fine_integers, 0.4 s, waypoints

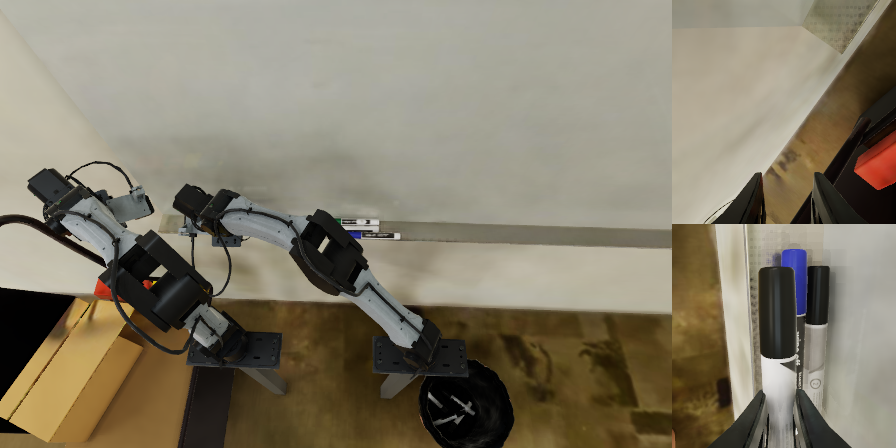R 286 250 55, 41 15 -90, 91 1 41, 16. L 246 491 158, 45 26 -86, -74 -42 -52, 28. Camera -177 -42 965, 47 3 -88, 4 -100 -1
28618,25045,5468,19901,20853,5887,1621,24603,49102,15761,-22896,13315,-3690,2783

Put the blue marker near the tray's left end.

28659,25909,4956,19975,20668,6043,1141,24588,49124,15783,-22900,13308,-3692,2731
